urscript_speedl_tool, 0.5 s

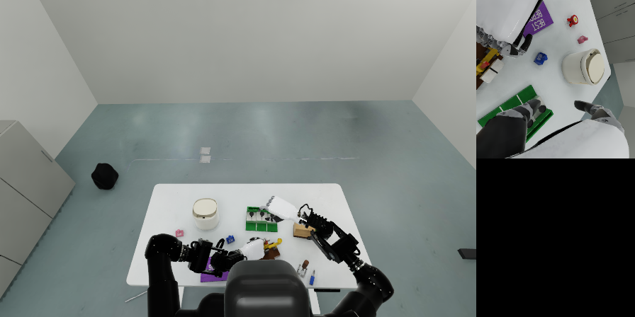R 86 924 514, -70 71 5, -62 -65 44, 43, tips -25 129 203, -31 186 213, -39 127 163, -60 130 156, -81 134 150. L 35 1076 409, -10 95 31, 99 6 15, 23, tips 28 115 189, 30 175 200, 37 127 148, 58 132 141, 79 136 135. Camera 1126, -2 73 68, 100 3 0

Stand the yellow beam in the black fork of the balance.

speedl(in_tool([0.000, 0.000, 0.000, 0.00, 0.00, 0.00]), a=5) # right
rq_move(130) # right
set_thumb([0.000, 0.000, 0.000]) # right
set_index([0.000, 0.000, 0.000]) # right
set_middle([0.000, 0.000, 0.000]) # right
set_ring([0.000, 0.000, 0.000]) # right
set_little([0.000, 0.000, 0.000]) # right
speedl(in_tool([-0.008, -0.001, 0.018, 0.00, -0.01, 0.00]), a=5) # left
rq_move(255) # left
set_thumb([0.000, 0.000, 0.000]) # left
set_index([0.000, 0.000, 0.000]) # left
set_middle([0.000, 0.000, 0.000]) # left
set_ring([0.000, 0.000, 0.000]) # left
set_little([0.000, 0.000, 0.000]) # left
